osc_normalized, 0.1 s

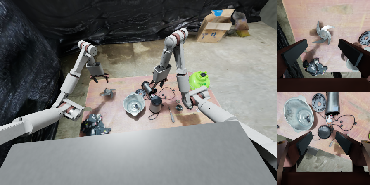R 452 -160 275, -1 1 -100, 42 -91 -1, 61. L 606 241 191, 0 1 -100, -1 -100 -1, 77. Base. Head -6 59. Camera 116 -7 804, 51 -5 -86, -10 -100 0

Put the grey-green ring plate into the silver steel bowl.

[0.043, -0.059, -0.091, 0.013, 0.000, 0.012, -0.58, 0.000, 0.000, 0.000, 0.000, 0.000, 0.000, -0.99, 0.000, 0.000, 0.002, 0.000, 0.000]
